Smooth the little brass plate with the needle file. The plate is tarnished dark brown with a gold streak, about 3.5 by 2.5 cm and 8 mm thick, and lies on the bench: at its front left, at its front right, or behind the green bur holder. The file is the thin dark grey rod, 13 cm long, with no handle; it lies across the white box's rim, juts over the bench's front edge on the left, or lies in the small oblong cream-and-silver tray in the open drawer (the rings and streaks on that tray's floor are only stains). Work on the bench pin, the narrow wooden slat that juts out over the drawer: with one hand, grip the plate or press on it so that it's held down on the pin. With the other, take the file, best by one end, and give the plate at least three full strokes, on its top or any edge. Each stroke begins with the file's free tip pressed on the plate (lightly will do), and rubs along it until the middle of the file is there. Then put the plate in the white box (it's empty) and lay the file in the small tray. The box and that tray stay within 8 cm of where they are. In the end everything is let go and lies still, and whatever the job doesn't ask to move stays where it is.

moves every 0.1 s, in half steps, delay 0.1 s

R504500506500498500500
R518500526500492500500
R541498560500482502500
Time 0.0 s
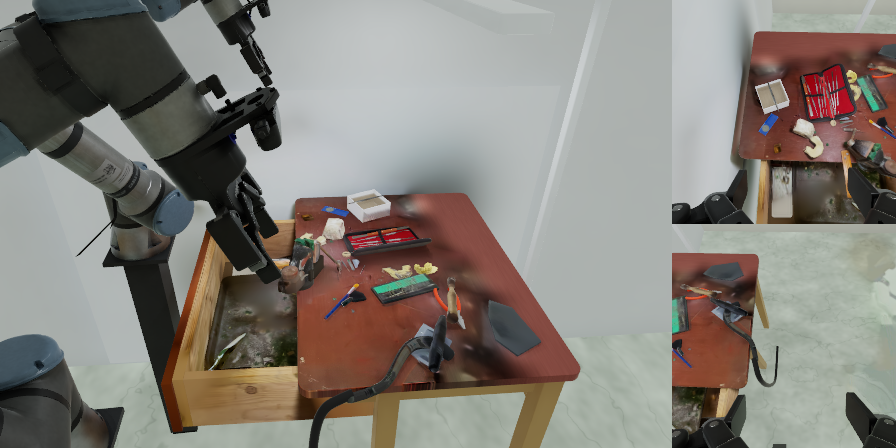C532 R482584364544590505512500401087 L461582545547588507512501401087

R569498601500470502500
R593502647502456502500
R616510695502444504500
R630522743502432504500
R604520701502444502500
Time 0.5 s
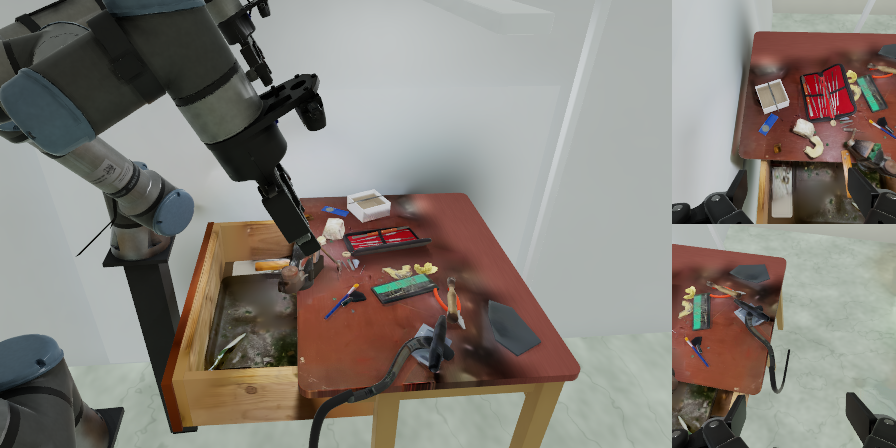C532 R493584381541590513529501404087 L461582545547588507512501401087

R606534735502438502500
R604550773504430500500
R582544725504442500500
R580566771504432500500
R554554704504450500500
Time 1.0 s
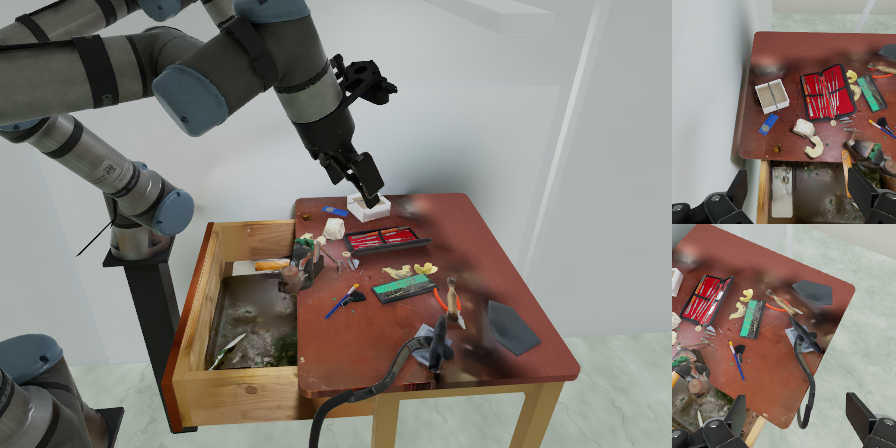C532 R509590417534590527558502419087 L461582545547588507512501401087

R552578756504436500500
R536564698504452500500
R530594756506438498500
R520576698504452498500
R508608758506438498500
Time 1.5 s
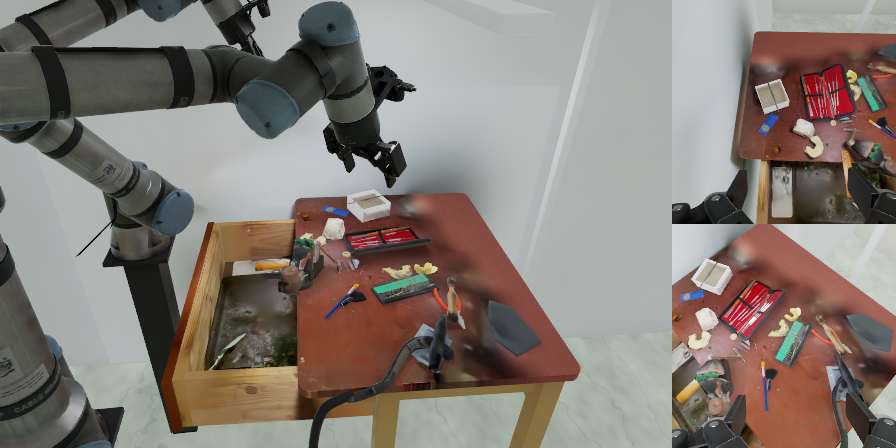C532 R517600451524590537579504439087 L461582545547588507512501401087

R502586700504452498500
R484622754508438498500
R482598696506452498500
R462636744508440498500
R466608686506454498500
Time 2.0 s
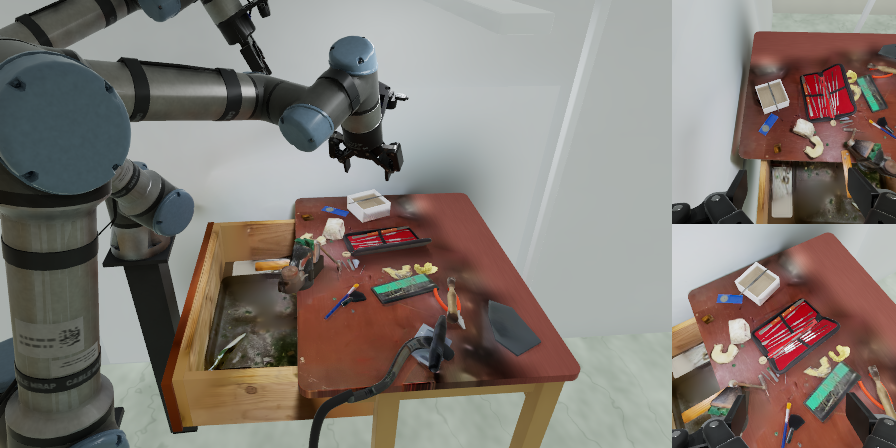C532 R517615485513588545593504464087 L461582545547588507512501401087

R442644727508442498500
R452612672508456498500
R426646707510444496500
R439614657508458498500
R414646683510448496500
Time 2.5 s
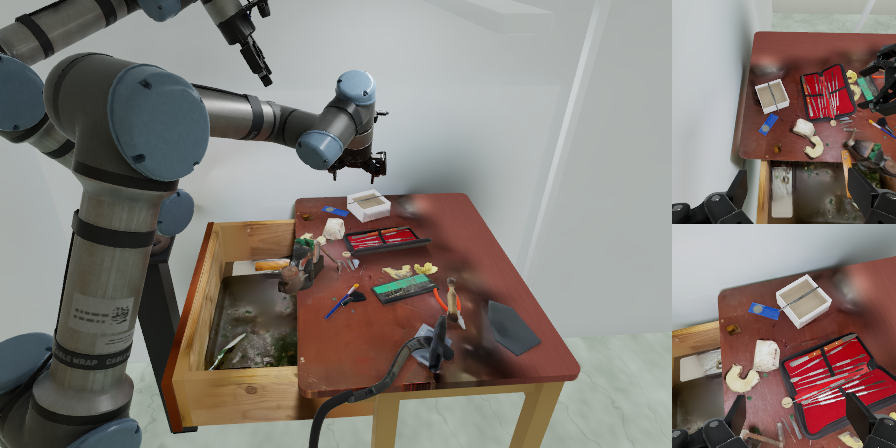C532 R509634515501586551599504491087 L461582545547588507512501401087

R392670695512442496500
R407640657510452498500
R391654659510450498500
R385656647510452498500
R383654637510454498500
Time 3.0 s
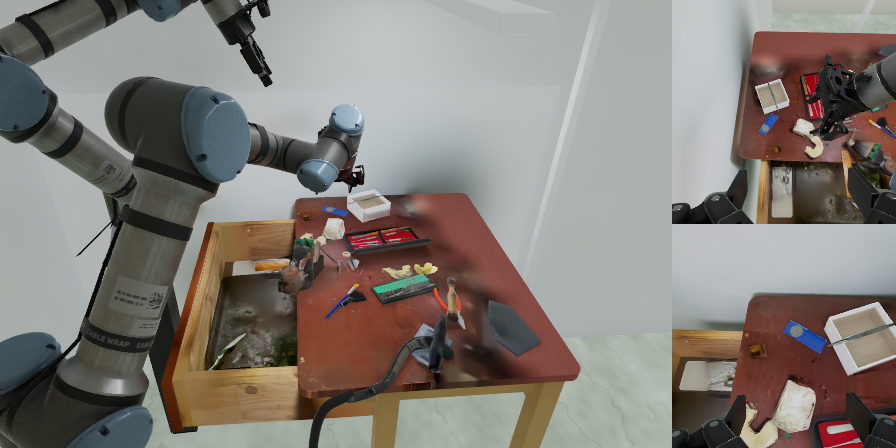C532 R496655541489584554599502517087 L461582545547588507512501401087

R391640617510458498500
R415608587508468498500
R442572555506478498500
R466544532504488500500
R482524516502494500500
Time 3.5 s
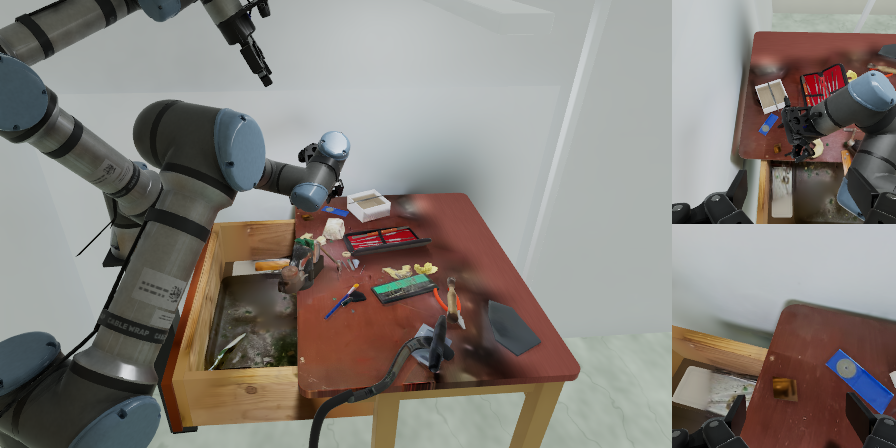C532 R481674557479581554593500536087 L461582545547588507512501401087

R490512508
R494506504
R496504504
hold
hold
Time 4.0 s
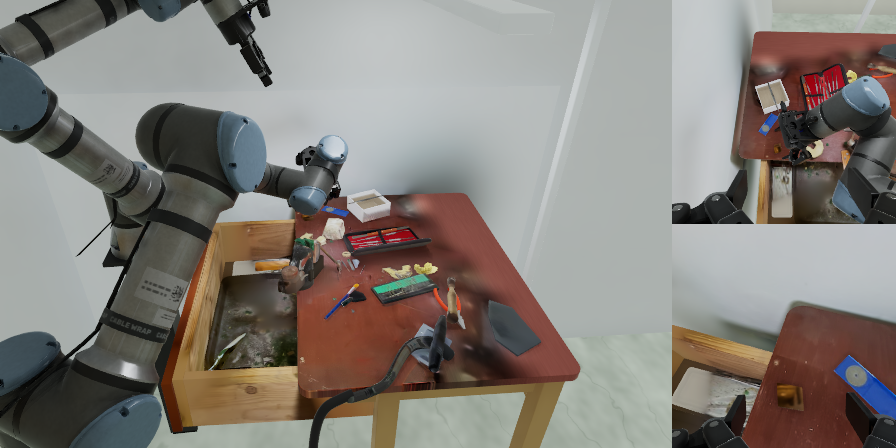C532 R480676558478581555593500537087 L461582545547588507512501401087

hold
hold
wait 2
R500500498500500500460 L500500500500500500460
R500502500500498500460 L500500500500500500460
R500504500500498500460 L500500500500500500460
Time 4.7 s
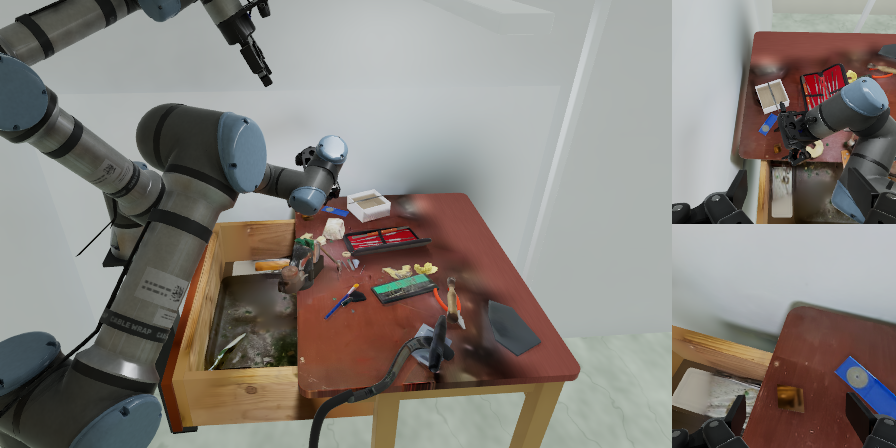C532 R479676558478581555593500538087 L461582545547588507512501401087

R498506500
R498508500500498500464 L500500500500500500460
R498508500500498500480 L500500500500500500468
R498508500500498500495 L500500500500500500482
R498508502 L500500500500500500487
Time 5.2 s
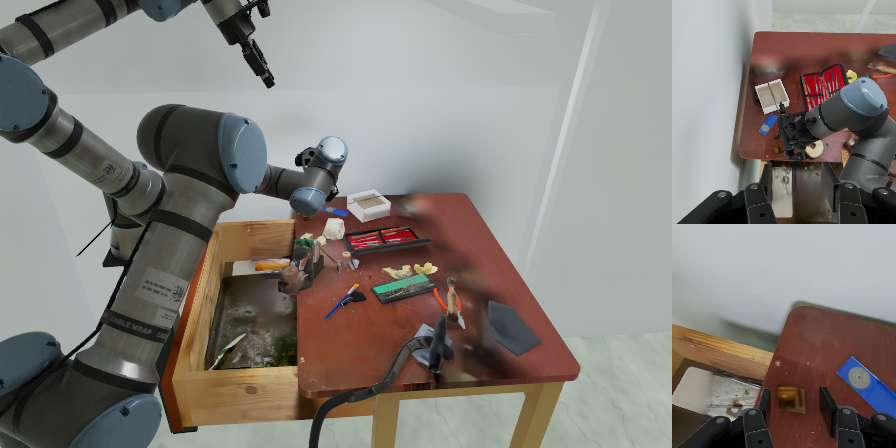C532 R479677558477581554592500539046 L461582545547588507512501401046

R498508502 L500500500500500500490
R498508502
R498508502
R498508502
R498508502500498500500
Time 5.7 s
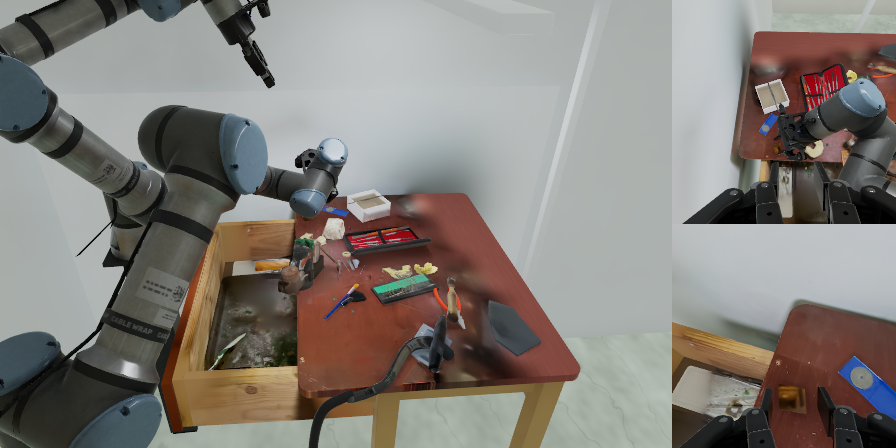C532 R479678559477581554592500539044 L461582545547588507512501401034

R498508502
R498508502
R498510502
R498510502
R498510502
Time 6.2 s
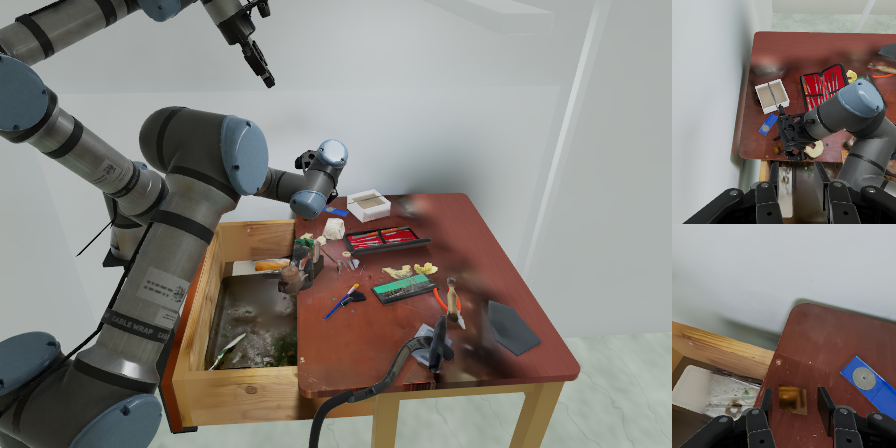C532 R479679559477581554592500540044 L461582545547588507512501401034

R498508502
R498508500
R498508500
R500508500
R500510500
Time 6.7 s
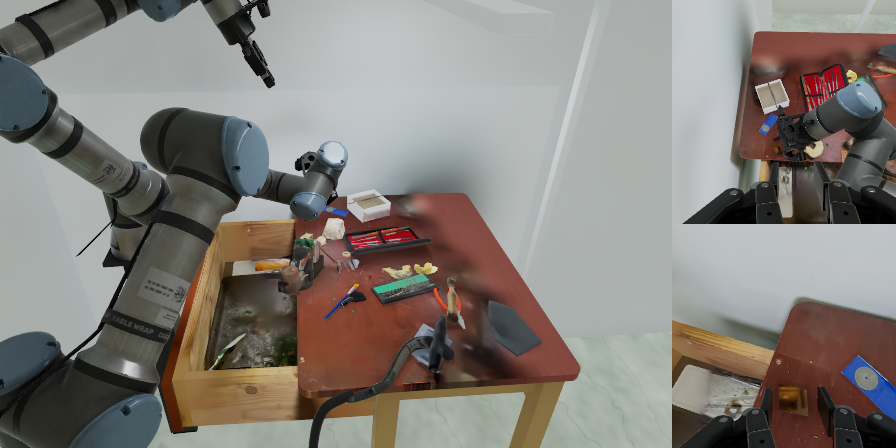C532 R479680559477581554592500540044 L461582545547588507512501401034

R500510500
R500510500
R500510500
R500510500
R500510500
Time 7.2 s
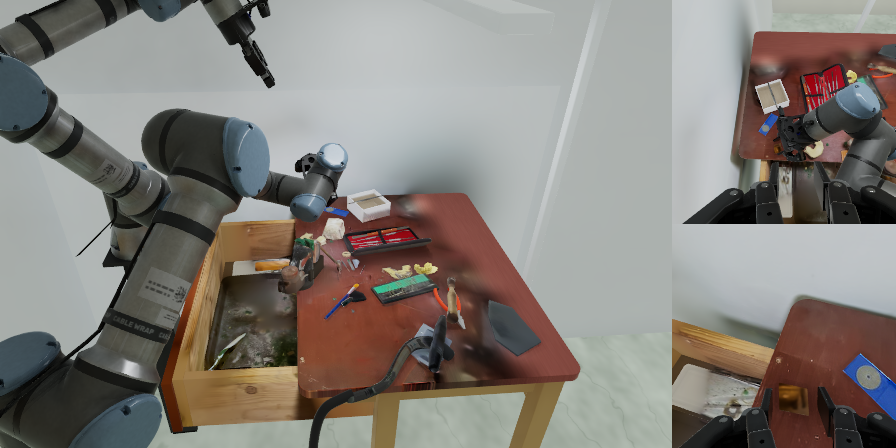C532 R479682559477581554592500540044 L461582545547588507512501401034

R500510500
R500510500
R500510500
R498510500
R498510500
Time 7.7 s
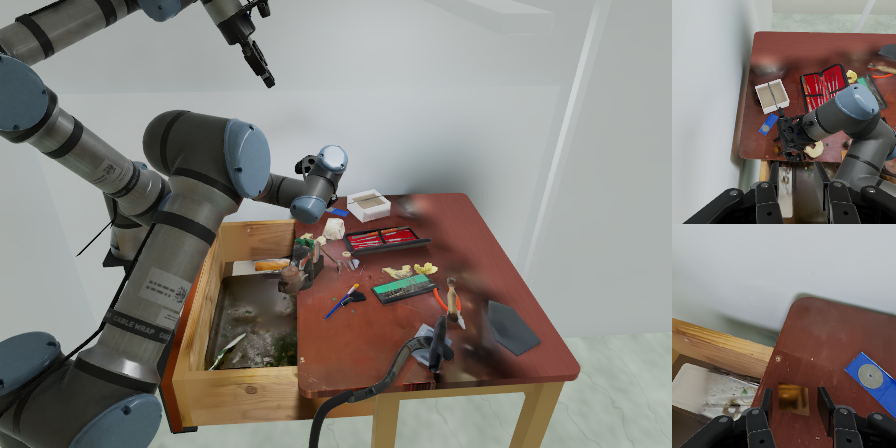C532 R479683559477581554592500540044 L461582545547588507512501401034

R500510500
R498510498
R498510498
R500510498
R500510498
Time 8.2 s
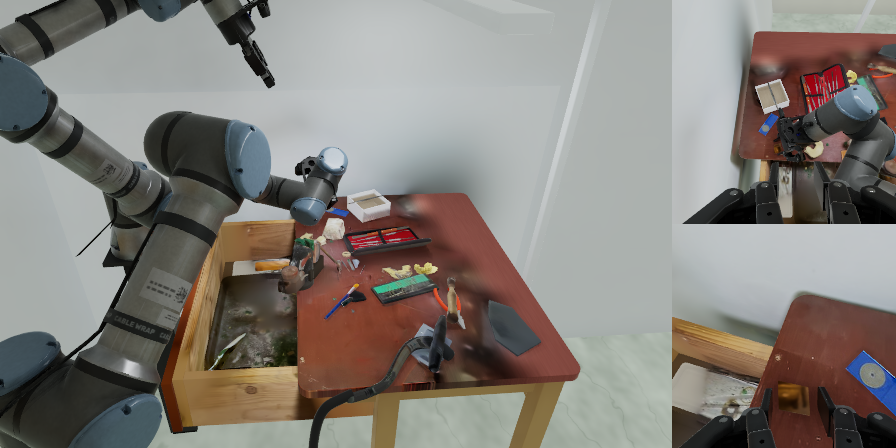C532 R479684559477581554592500540044 L461582545547588507512501401034

R500510500
R500510500
R500510500
R500510500
R500508500
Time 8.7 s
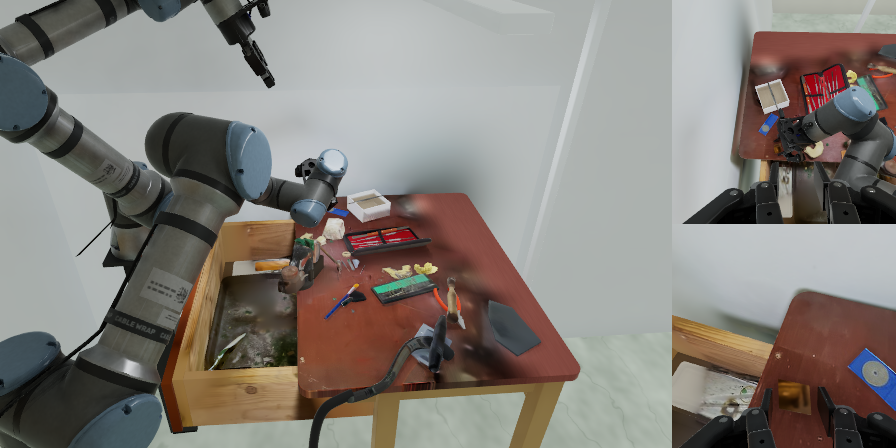C532 R479685559477581554592500540044 L461582545547588507512501401034

R500500500
hold
R500498500
hold
R498496500
R498494500
R498494500500500500460
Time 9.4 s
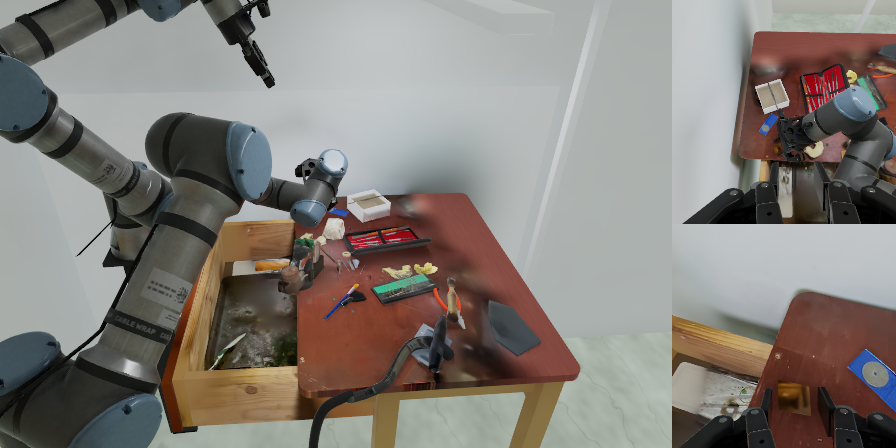C532 R479685559477581554592500540044 L461582545547588507512501401034

R498494500500500500460
R498494500500500500460
R500494500
R500496500500500500463
R500496500500500500472
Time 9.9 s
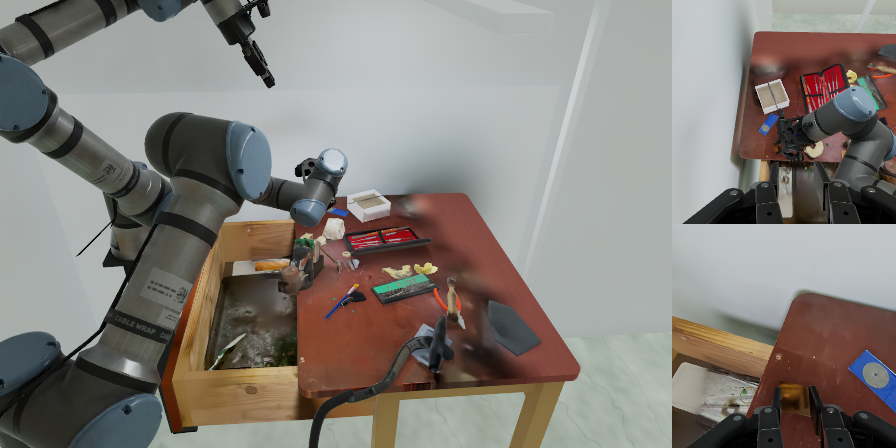C532 R478685559477581554592500540028 L461582545547588507512501401034

R500496500500500500472
R500498500500500500472
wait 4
R500494498
R500488498
R498468478500510500490
R496452460500520500490
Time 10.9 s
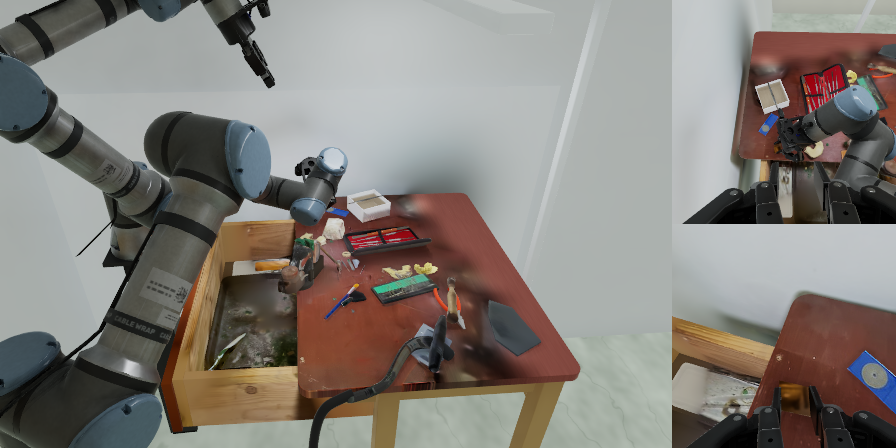C532 R478684559477581554592500540028 L461582545547588507512501401034

R491434428500534500490
R487422402500546500490
R485414382500556500490
R483410370502560500490
R483408364502564500490
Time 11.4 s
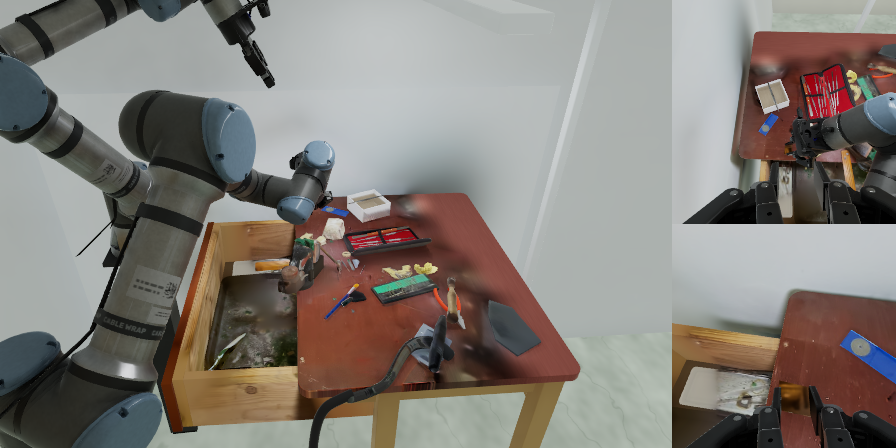C532 R477674548487581557597500523028 L461582545547588507512501401034

R483408360502564500490
R483410360500566500490
R483410360500564500490
R485424380500556500490
R489436400500546498490
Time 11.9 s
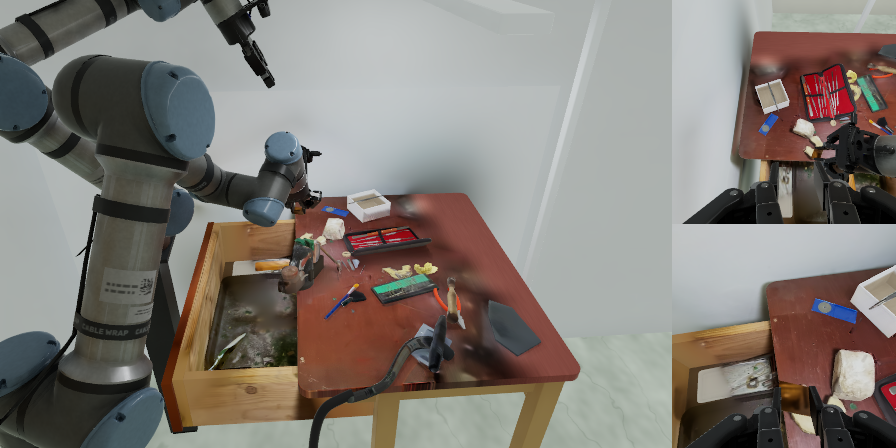C532 R474661527506581558599500489028 L461582545547588507512501401034

R493456432502532498490
R496474458502520500490
R498486478502510500490
R498494490
R500496496
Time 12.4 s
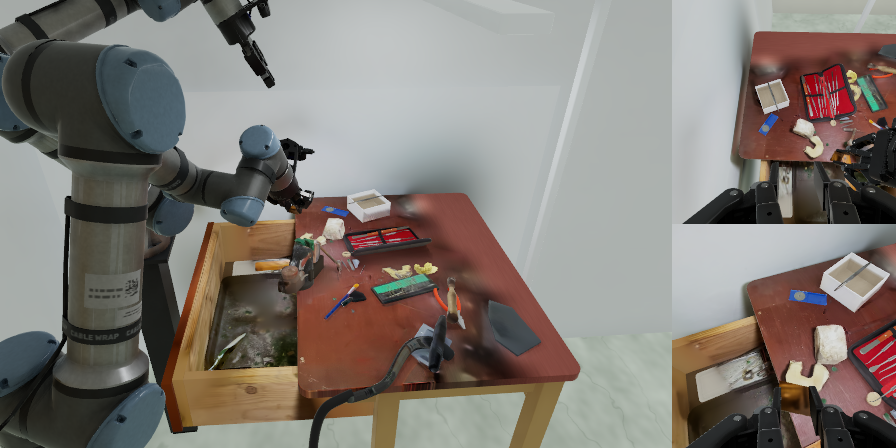C532 R473654517516581557596500473028 L461582545547588507512501401034

hold
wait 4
R494510498498504500490
R480532490496512502490
R458562478494524502490
R436594461494536504490
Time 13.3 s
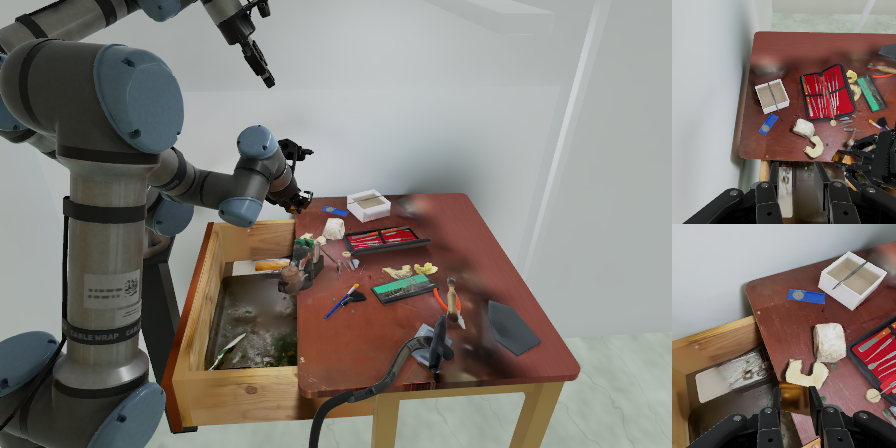C532 R473655516517581556596500471028 L461582545547588507512501401034

R419616443494546502490
R411626425496554502490
R411620413498558500490
R419606407502556498490
R433584413504550496490
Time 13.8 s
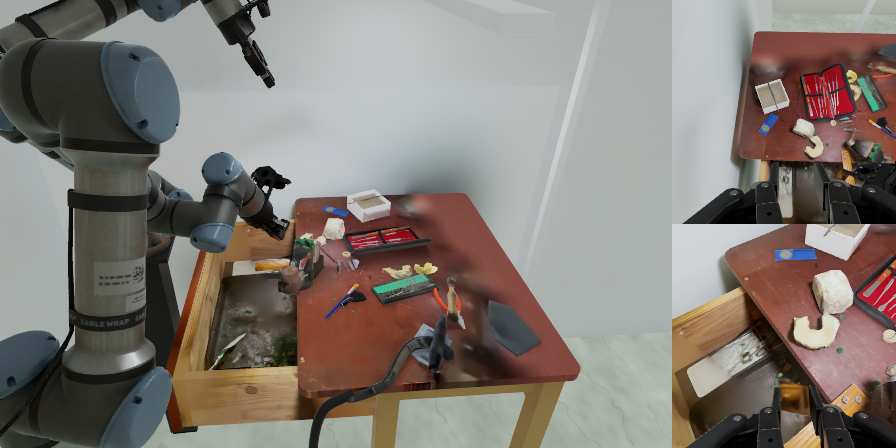C532 R461671508528583549586500449028 L461582545547588507512501401034

R451560428504538496490
R470538450504526496490
R482522470502514498490
R492512484502508498490
R496508492
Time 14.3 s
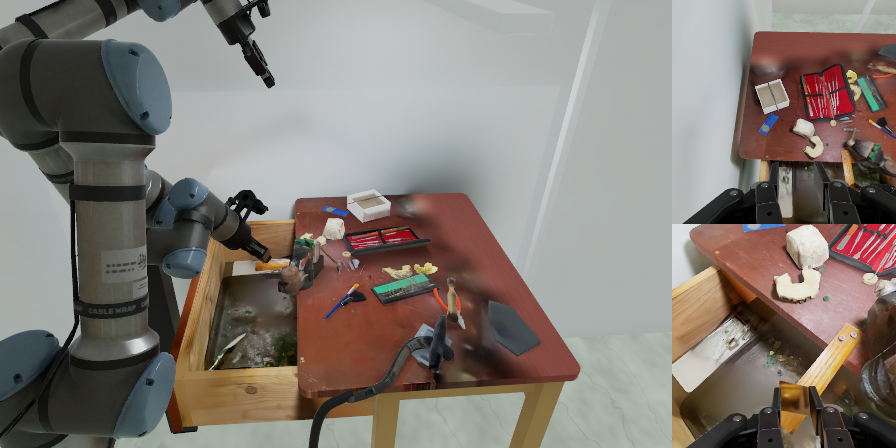C532 R454679498539581544575500434028 L461582545547588507512501401034

R498504496
R498504498
hold
hold
hold
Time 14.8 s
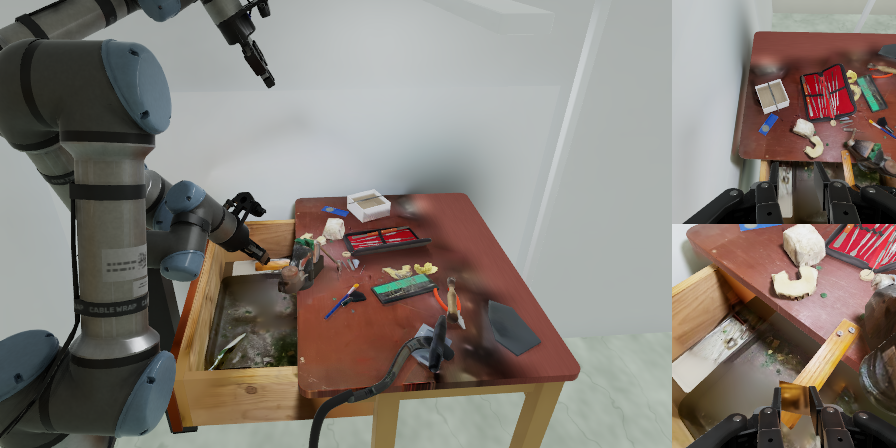C532 R454680498540581544574500433028 L461582545547588507512501401034

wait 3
R500502502
hold
R500504502
R500504504
R502506504
R502506504498500500490
R502506504
R502506502
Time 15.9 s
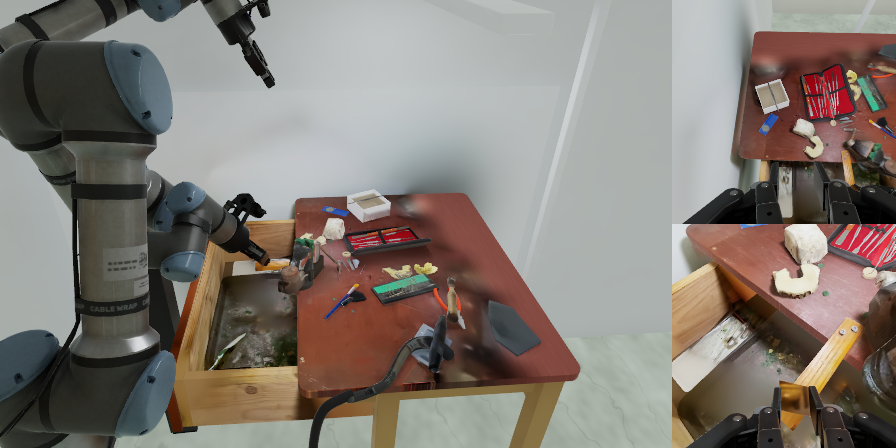C532 R454681498539581544574500433028 L461582545547588507512501401034

R500508500
R500508500
R500506500
hold
R500500500500500500514
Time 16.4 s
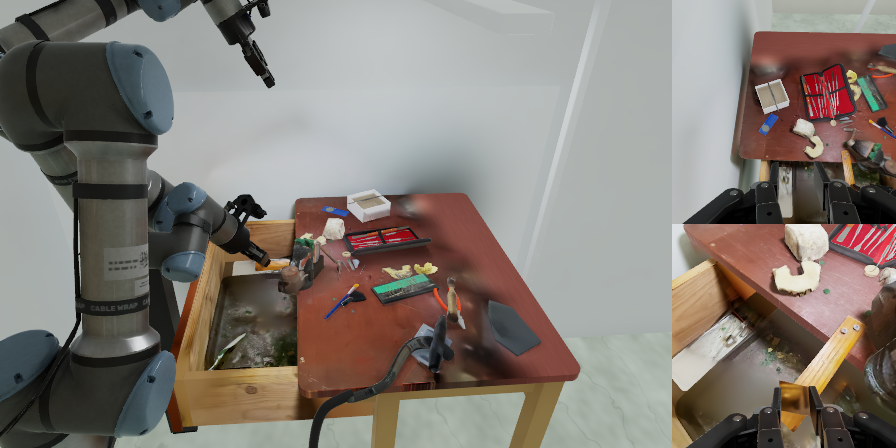C532 R454682498539581543575499433028 L461582545547588507512501401034

R500500500500500500508
R500500500500500500508
R500500500500500500508
R500500500500500500508
hold
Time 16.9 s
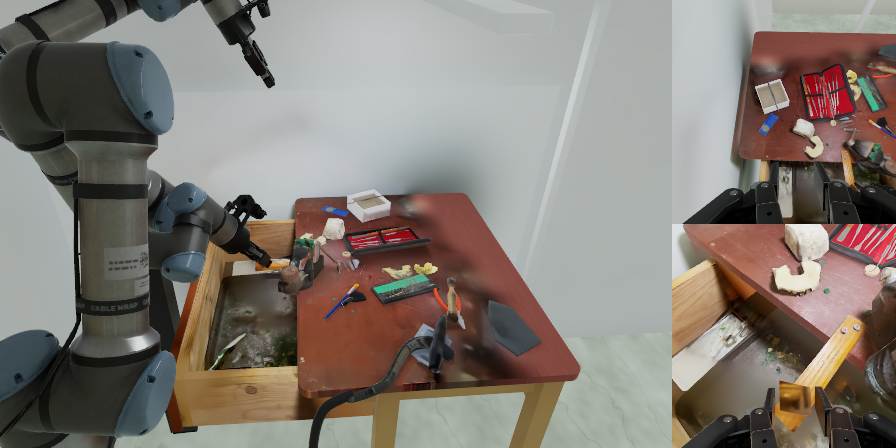C532 R454682498539581543575499433036 L461582545547588507512501401034

hold
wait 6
R500498500510500492500
R500498500518500484500
R500496498526500478500
R498496496530500474500
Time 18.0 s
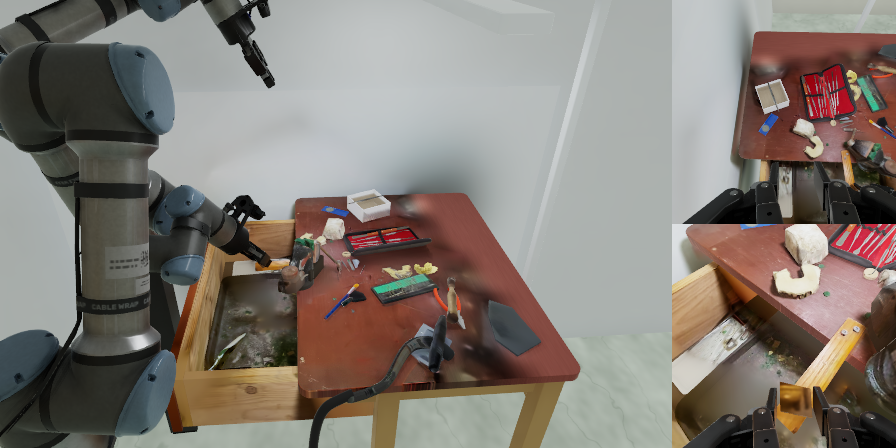C532 R454682499542579546574499433036 L461582545547588507512501401034

R498496496524500478500
R498498496518500484500
R500498496510500490464
R500500498504500496464
R500500498502500498464
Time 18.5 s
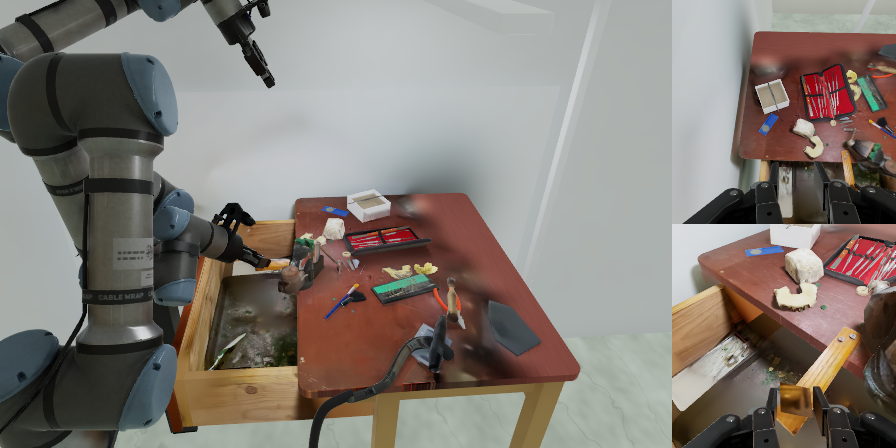C532 R454681498549568554574500433036 L461582545547588507512501401034

hold
R500500498500500500471
R500500500500500500472
R500500500500500500472
hold
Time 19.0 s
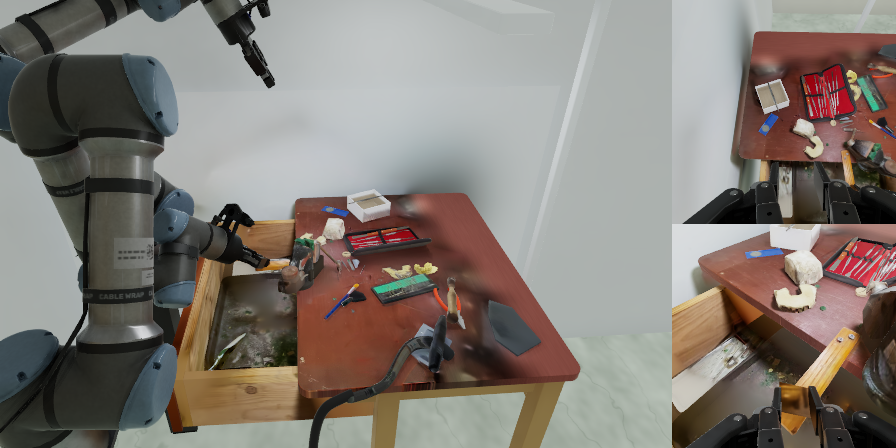C532 R454681498549568554574499433027 L461582545547588507512501401034

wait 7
R500498500496500504490
R500496500492500506490
R500498500492500506490
R500500500494500506490
R500502500
R500504500
hold
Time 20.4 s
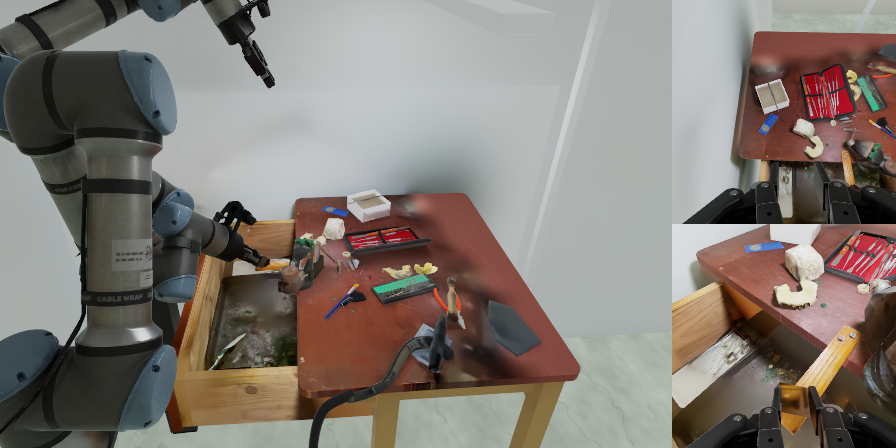C532 R454681498548571552574499433027 L461582545547588507512501401034

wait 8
L502502502502504502500
L504504504504510504500
L506508508508518506500
L510510510512526508500
L512514514516534510500
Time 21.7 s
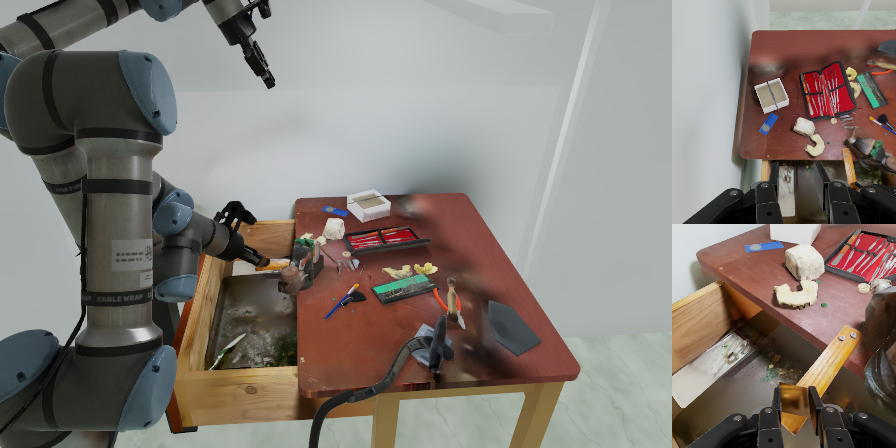C532 R454681498547571552574500433027 L461582546546588506509502400034

L516516516520542512500
L518520520522550514500
L522522522526556514500
L526526524528564516500
L528530524530570518500
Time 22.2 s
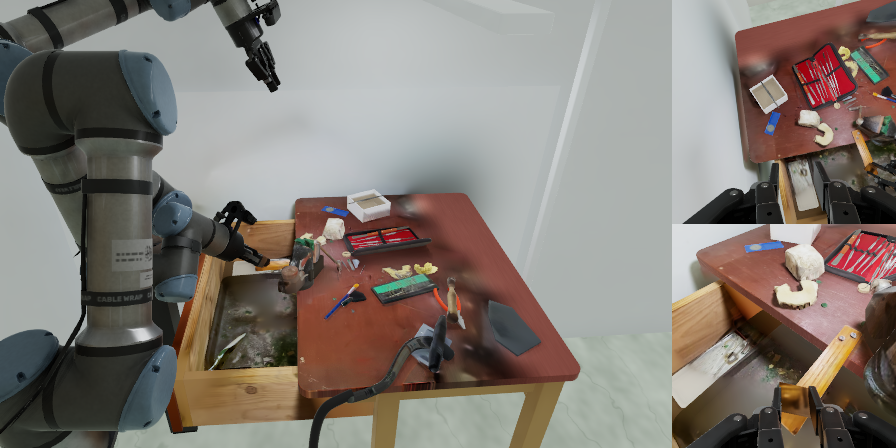C532 R454681498547571552574500433027 L463585548542591505486512402034

L532534526530576520500
L534538526532580522500
L536540526532586522500
L540544526532590524500
L542546526532594524500
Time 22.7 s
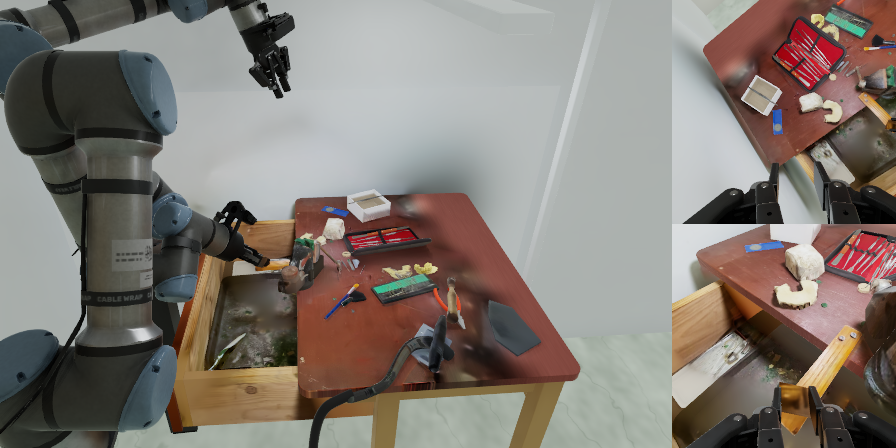C532 R454681498547571552574500433027 L468591552534594505448524418034

L544550524532598526500
L546552524530600526500
L548554522530602526500
L550556520528604526500
L552558518526604526500
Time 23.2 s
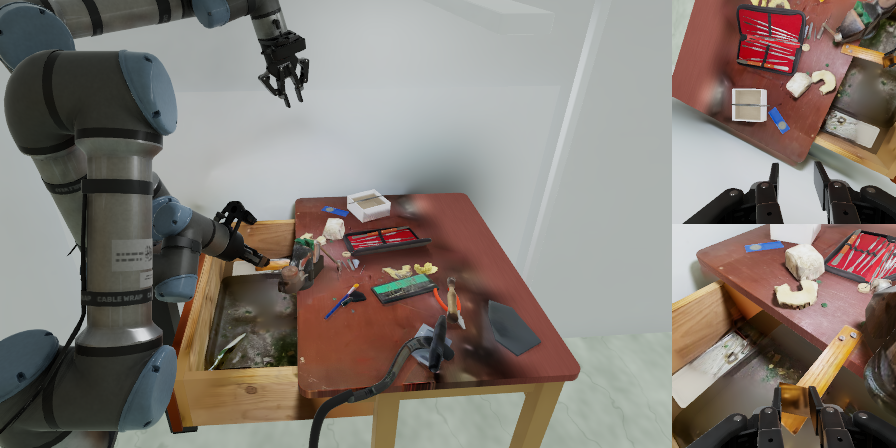C532 R454681498547571552574500433027 L474598556524597506412524459034

L552558518524604528500
L552560516524604528500
L552560514522602528500
L552560510520602526500
L550560508518598526500
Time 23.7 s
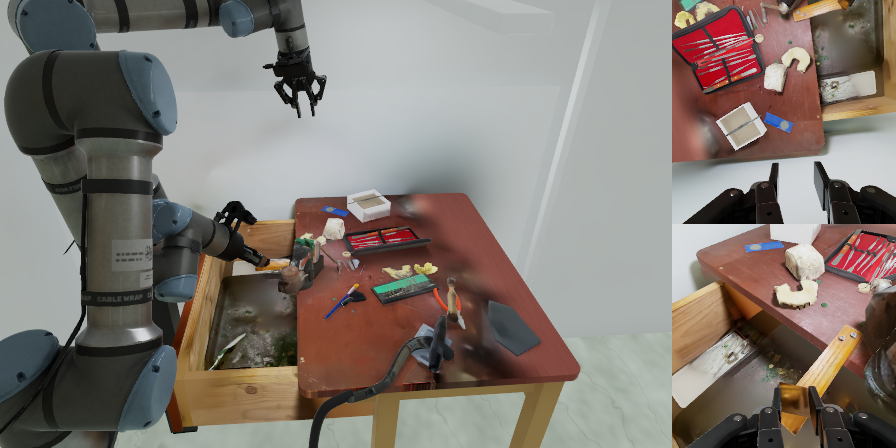C532 R454681498547571552574500433027 L482607558514599508402513513034

L550560506516596526500
L548558504514592526500
L546556502514586524500
L542552502512580524500
L540550500510574522500
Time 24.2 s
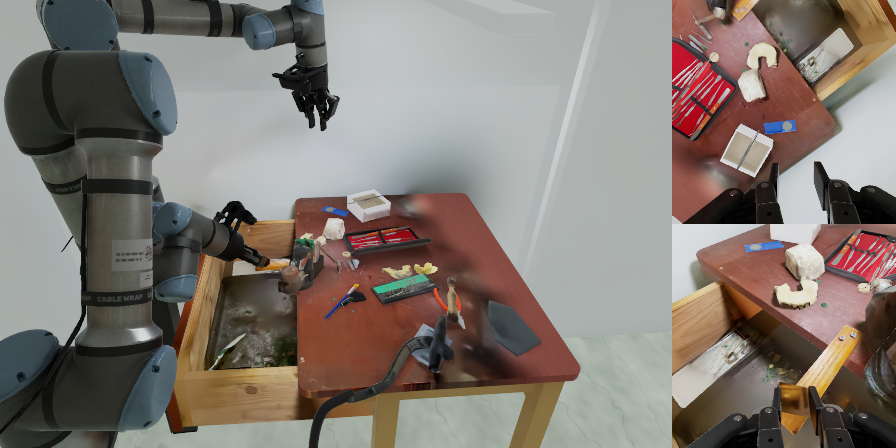C532 R454681498547571552574500433027 L489616559505599511419498559034

L536546500508568520500
L532540498508562518500
L528536498506554516500
L524530498506544514500
L520524498504536512500
